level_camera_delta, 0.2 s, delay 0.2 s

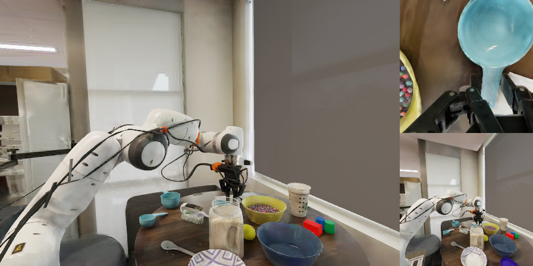R 139 374 888, -6 100 -8, -71 1 70, 34. Camera 407, 0 6 100, 100 2 0

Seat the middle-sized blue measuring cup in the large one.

R496505500500499500466
